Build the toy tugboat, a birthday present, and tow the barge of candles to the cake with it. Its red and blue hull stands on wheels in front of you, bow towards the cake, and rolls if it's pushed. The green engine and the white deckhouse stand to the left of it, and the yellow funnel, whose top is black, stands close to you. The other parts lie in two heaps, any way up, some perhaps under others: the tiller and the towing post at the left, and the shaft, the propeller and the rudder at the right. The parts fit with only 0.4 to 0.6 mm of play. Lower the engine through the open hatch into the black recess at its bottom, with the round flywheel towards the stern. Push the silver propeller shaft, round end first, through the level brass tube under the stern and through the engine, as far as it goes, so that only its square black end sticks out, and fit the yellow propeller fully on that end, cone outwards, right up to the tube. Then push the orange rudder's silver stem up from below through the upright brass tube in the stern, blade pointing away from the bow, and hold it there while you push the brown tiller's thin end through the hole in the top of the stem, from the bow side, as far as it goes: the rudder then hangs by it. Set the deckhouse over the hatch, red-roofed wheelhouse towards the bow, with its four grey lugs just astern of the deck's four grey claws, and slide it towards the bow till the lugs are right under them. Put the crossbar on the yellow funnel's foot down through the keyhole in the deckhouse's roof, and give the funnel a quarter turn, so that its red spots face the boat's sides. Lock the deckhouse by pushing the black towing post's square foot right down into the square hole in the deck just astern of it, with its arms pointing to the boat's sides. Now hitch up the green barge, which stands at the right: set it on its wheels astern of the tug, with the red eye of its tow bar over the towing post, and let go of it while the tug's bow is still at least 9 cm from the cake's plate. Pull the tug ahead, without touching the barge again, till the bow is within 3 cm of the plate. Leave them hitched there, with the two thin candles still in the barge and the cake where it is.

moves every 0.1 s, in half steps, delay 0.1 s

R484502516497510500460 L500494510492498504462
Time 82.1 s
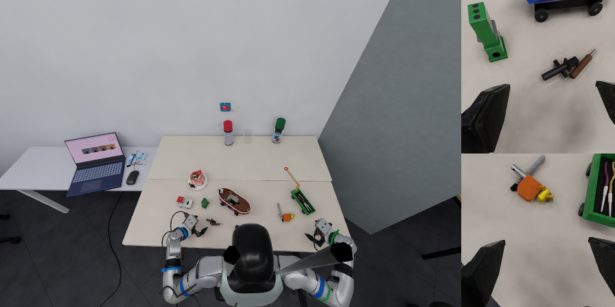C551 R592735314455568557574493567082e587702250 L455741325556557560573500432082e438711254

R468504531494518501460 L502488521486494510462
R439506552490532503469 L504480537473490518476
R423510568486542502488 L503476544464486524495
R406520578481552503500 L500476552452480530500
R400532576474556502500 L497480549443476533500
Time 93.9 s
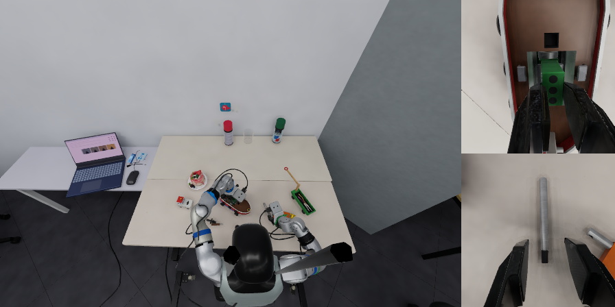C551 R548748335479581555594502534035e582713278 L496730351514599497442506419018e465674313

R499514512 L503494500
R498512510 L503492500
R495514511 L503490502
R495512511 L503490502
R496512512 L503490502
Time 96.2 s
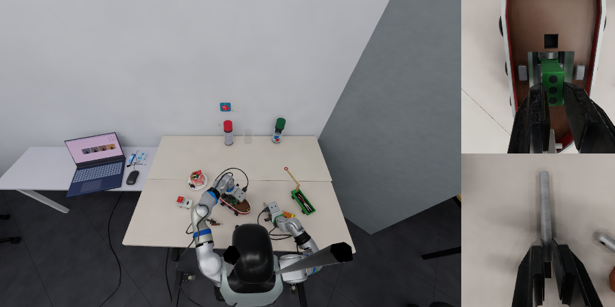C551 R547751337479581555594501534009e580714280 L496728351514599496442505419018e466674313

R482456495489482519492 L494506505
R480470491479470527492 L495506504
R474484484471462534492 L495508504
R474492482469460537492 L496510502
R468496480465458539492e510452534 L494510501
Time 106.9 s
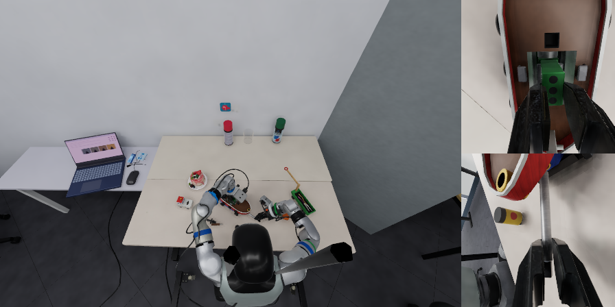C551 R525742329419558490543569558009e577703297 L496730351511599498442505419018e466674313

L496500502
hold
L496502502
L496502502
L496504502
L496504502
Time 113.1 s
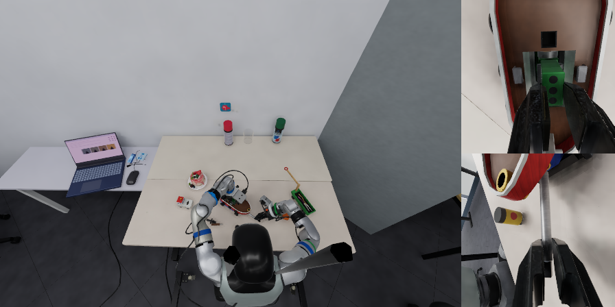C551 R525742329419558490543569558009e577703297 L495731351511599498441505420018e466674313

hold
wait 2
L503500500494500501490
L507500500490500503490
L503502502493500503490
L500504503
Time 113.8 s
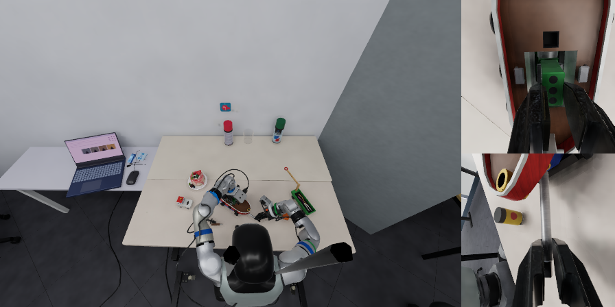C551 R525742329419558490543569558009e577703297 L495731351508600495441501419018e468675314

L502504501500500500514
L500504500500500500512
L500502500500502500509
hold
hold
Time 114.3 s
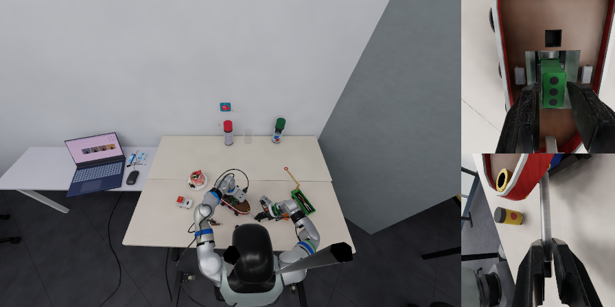C551 R525742329419558490543569558009e577703297 L495732351509599495441501419028e469676314

hold
L501482498
L501468498498500499500
L498458499498494496500
L497456500500488490500
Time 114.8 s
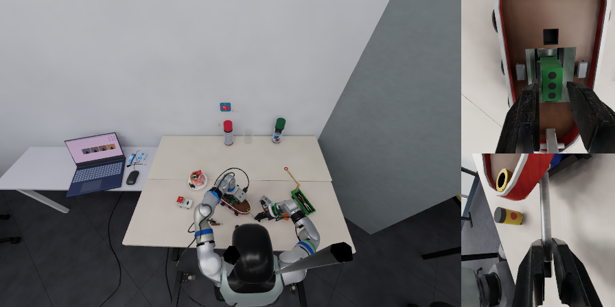C551 R525742329419558490543569558009e577703297 L495728351508600495441501419028e467674313

L494460505504476481500
L493470503504466473500
L490476503505456465489
L490476503504450459489
L490476503505448457494
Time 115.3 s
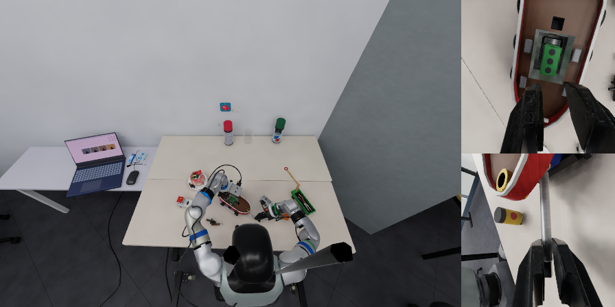C551 R525742329419558490543569558009e577703297 L490721353527596504468513406019e458671309

L493478503504448456500
L492476504504446456500
L492474504505446455500
L490476503507446456500
L492478504507446456500
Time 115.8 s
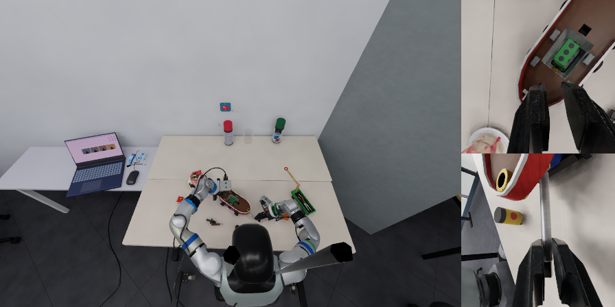C551 R525742329419558490543569558009e577703297 L485717355549583526517520404018e445671301

L494482505507446456500
L491484506508446454500
L491498506508446454500
L493508507509446455500
L496512509511452459500
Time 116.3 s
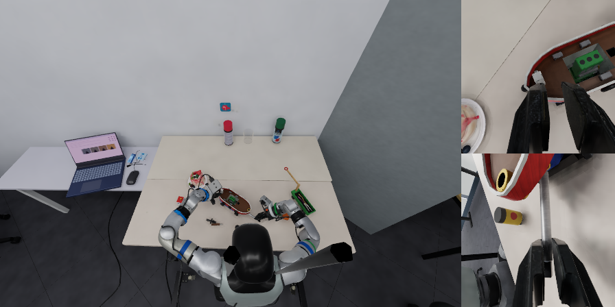C551 R525742329419558490543569558009e577703297 L479719356554565554563511423018e437675292

L496512509512456462500
L496506509509466470500
L497502508507474476500
L499496504505486486500
L502494501505494493500
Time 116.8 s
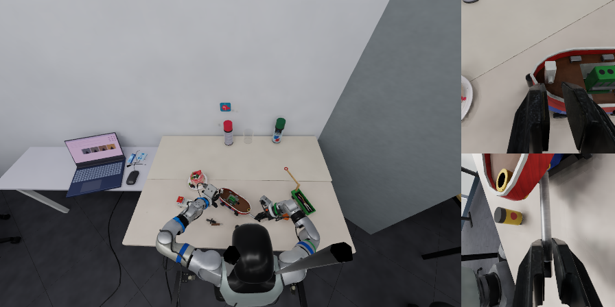C551 R525742329419558490543569558009e577703297 L477723358549553570582500442018e435679288

L503492500
L503494500
L501496498
L501496498
L504496498
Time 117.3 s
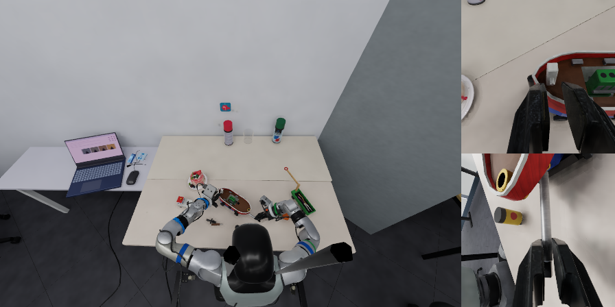C551 R525742329419558490543569558009e577703297 L477723358549552570582500443018e434679288

L503496500
hold
hold
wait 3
L503504510
L506506519503500502500
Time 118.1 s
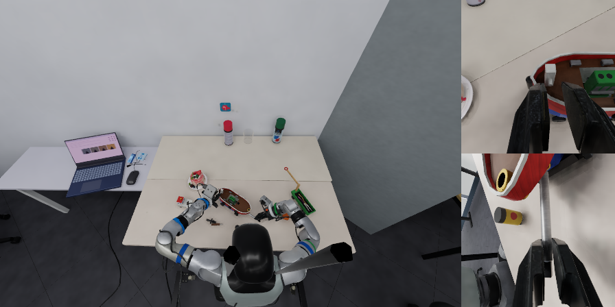C551 R525742329419558490543569558009e577703297 L478722358550551570582500442018e435679288

L505506518
L503506517
L504508515
L508510513
L505508511
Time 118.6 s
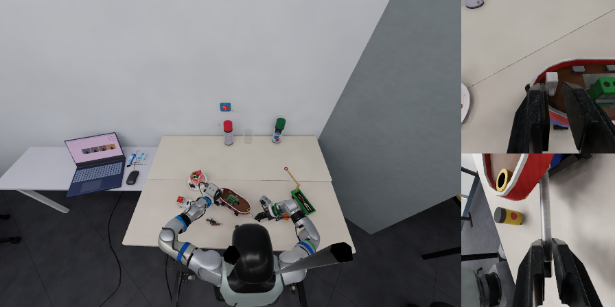C551 R525742329419558490543569558009e577703297 L480724361550550571582501442018e436681291

L505508511
L506510512
L503508510
L501508508
L501508506
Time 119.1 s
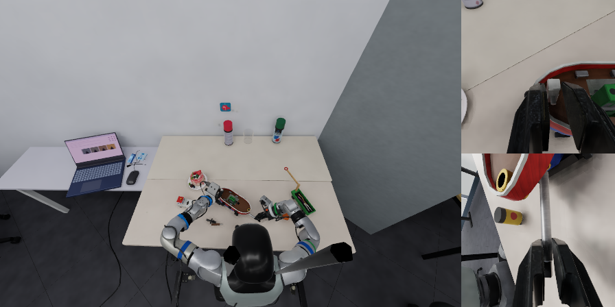C551 R525742329419558490543569558009e577703297 L481725363549550571582501443018e437682293

L502506504
L500504503
L502504501499502502482
L502504501500502500482
L496504502500498503490
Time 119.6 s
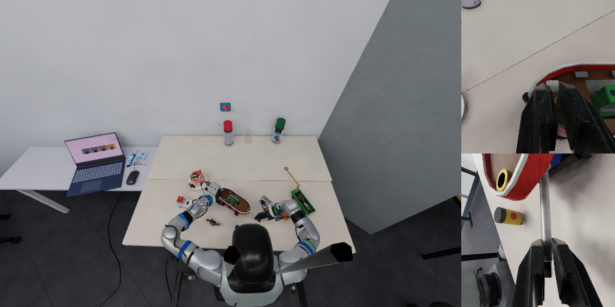C551 R525742329419558490543569558009e577703297 L481725363550550570581500442011e437682293

L496502502500498503490
L496504502500498503490
L496502502
L497502500
L497502500
L496502502
L497502500
L497502500
L497502500
L497502500
L496502502
L496502502
L497502500
L497502500
L497502500
R499498502504500498492 L497502500
R498494503510502497492 L497502500
R495494504507500497492 L497502500
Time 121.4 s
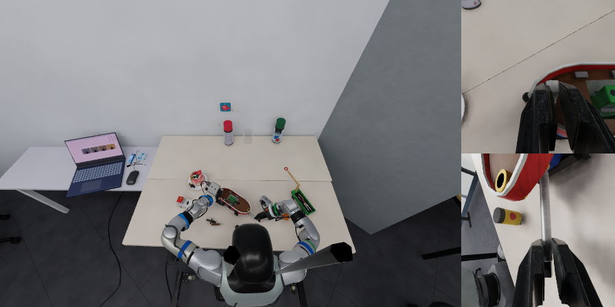C551 R525742329420559492544567560009e577703297 L481725363550550571581501442011e437682294

R496498502 L497502500
R498504503 L497502500
R498506503 L497502500
R499504504 L497502500
R499504504 L497502500
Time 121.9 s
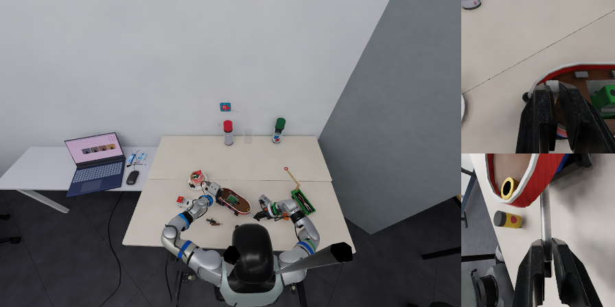C551 R524742330420559493544567560009e577703298 L481725363550550571581501442011e437682294

R495502504
R494500505
R493498507
R491498506
R494498505 L497502500
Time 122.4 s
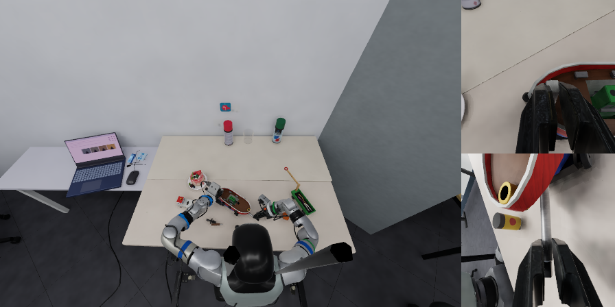C551 R523742331420560492545567560009e576703299 L481725363550550571581501442011e437682294

R495498504
R498498503 L497502500
L497502500
L497502500
L497502500
L497502500
L497502500
hold
L497502500
L497502500
L497502500
hold
R496500502507500497492 L497502500
R494500501509500494492 L497502500
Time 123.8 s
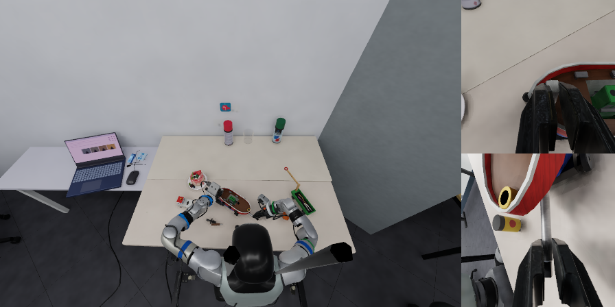C551 R522742331421560493545566560009e575703299 L481725363550550571581501442011e437682294

R492500504509500494492 L497502500
R491502506
R490502508
R490502508
R491502506
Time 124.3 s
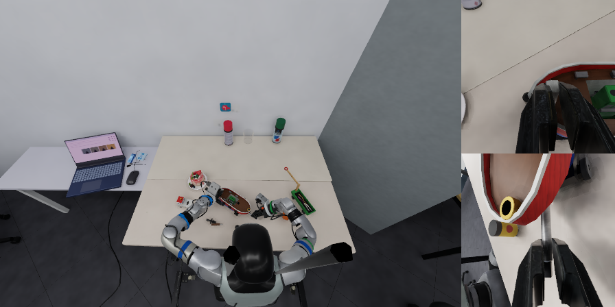C551 R520742333422563495546562563009e574704300 L481725363550550571581501442011e437682294

R493502507
R495502504
hold
R501502498498500499514
R501502498498500499514
